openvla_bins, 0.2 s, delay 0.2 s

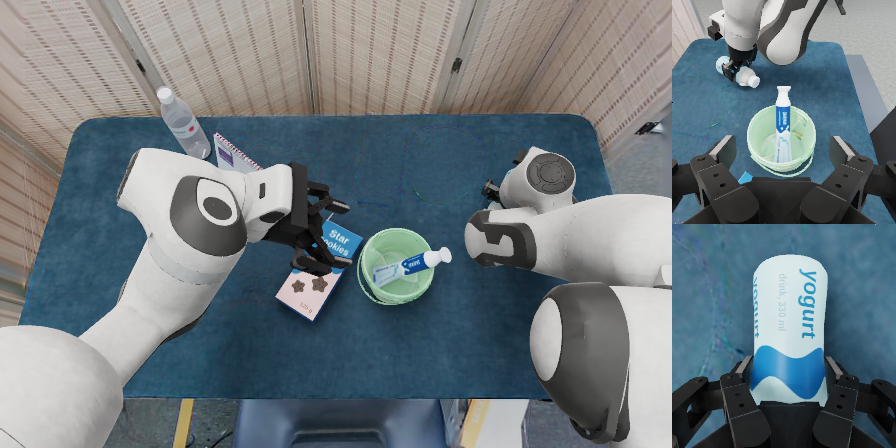R 401 -45 945, 20 10 97, 84 50 -23, 61. L 14 19 657, 77 23 59, 3 92 -39, 85. Camera 896, -2 -38 -92

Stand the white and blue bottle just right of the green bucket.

126 124 105 100 104 149 64 128 128 128 128 128 128 254
